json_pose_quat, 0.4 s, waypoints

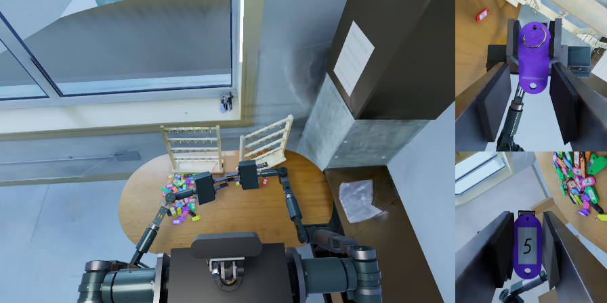R 522 -10 180, 0 99 -14, -48 -12 -87, 20. L 494 3 192, 33 -93 -14, 51 5 86, 29. Camera -95 -11 1415, 53 -1 -85, -5 -100 -2
{"right": {"position": [0.522, -0.010, 0.180], "rotation": [0.636, -0.732, 0.185, 0.160], "gripper": 0.020}, "left": {"position": [0.494, 0.003, 0.192], "rotation": [0.651, 0.688, 0.314, -0.061], "gripper": 0.029}}

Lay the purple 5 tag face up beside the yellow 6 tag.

{"right": {"position": [0.526, -0.032, 0.195], "rotation": [0.623, -0.744, 0.186, 0.152], "gripper": 0.014}, "left": {"position": [0.492, 0.026, 0.210], "rotation": [0.640, 0.696, 0.320, -0.056]}}
